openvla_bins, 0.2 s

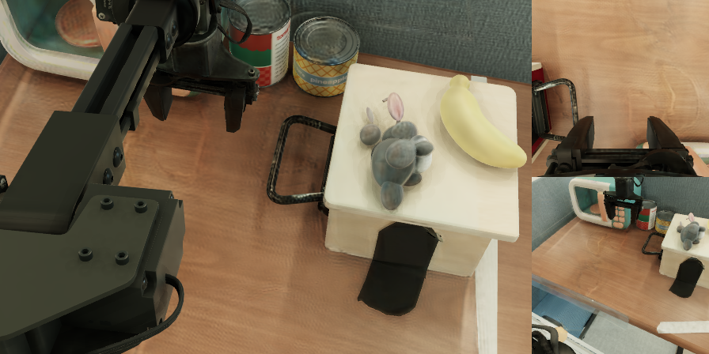R -56 -57 587, -1 54 84, -98 -17 10, 55. Camera 579, 0 -54 -84

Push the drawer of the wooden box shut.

129 128 128 128 128 128 255
